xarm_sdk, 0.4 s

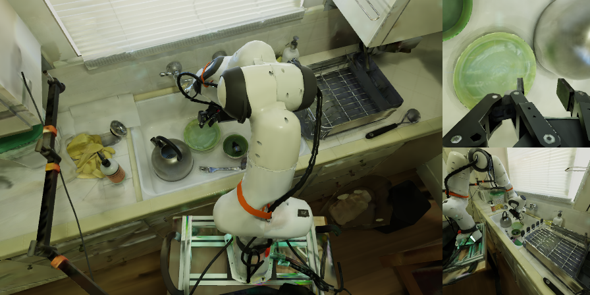R 484 176 -6, -16 42 -89, -40 80 45, 45. Camera -174 107 1075, 45 0 -89, 0 -100 0
arm.set_servo_cartesian([484.3, 176.1, -6.1, 153.3, 2.2, -154.3])
arm.set_gripper_position(432)

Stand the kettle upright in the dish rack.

arm.set_servo_cartesian([418.1, 225.6, 66.2, 171.0, 2.0, -142.9])
arm.set_gripper_position(469)
